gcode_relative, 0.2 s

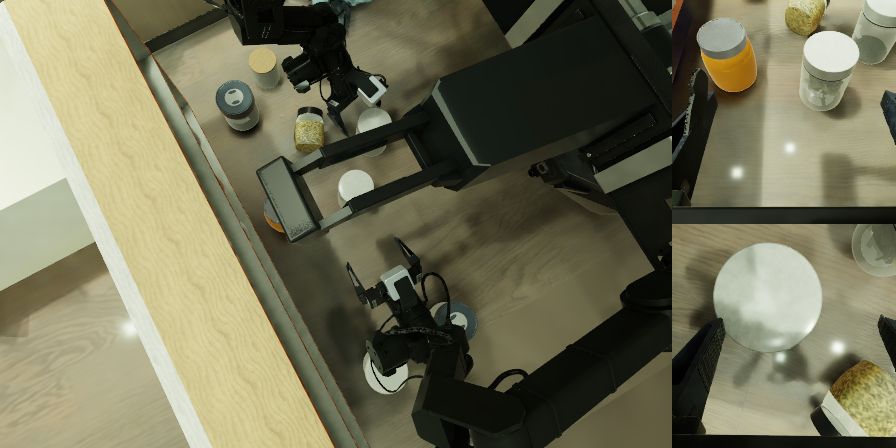R 147 -219 151, -15 54 -83, 96 28 1, 96. L 278 76 234, 3 -93 -37, -100 -3 0, 101. Camera 382 118 1055, -8 -16 -98, -89 46 0

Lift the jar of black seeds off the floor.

T1 G91 G1 X-9.1 Y-3.3 Z-4.1 A-0.1 B-0.3 C3.6 S97.4
T2 G91 G1 X0.0 Y0.0 Z0.0 A0.0 B0.0 C0.0 S100.7
